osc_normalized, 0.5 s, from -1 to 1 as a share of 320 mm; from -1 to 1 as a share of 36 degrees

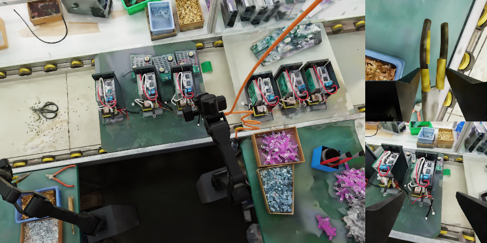R 350 -305 353, 75 -1 -66, 1 -100 2, 86. L 310 635 158, -3 17 -98, 99 16 -1, 40. Camera -48 -95 1468, 29 -9 -95, -31 -95 0

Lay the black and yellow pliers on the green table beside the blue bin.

[0.000, 0.000, 0.000, 0.000, 0.000, 0.000, -1.00, 0.010, -0.002, -0.036, 0.001, -0.003, -0.005, 1.00]
